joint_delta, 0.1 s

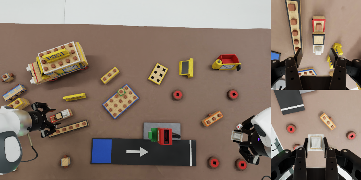R joints 3 -31 4 -132 2 102 -69, 387 -344 291, 0 -1 -100, 97 -23 0, 31. L joints 1 -14 -8 -149 -27 140 -96, 449 343 93, 11 -26 -96, 92 38 0, 62. Camera 450 10 878, 15 -2 -99, 0 -100 2

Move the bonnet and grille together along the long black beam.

R500500500500500500500469 L508512498503521506497501
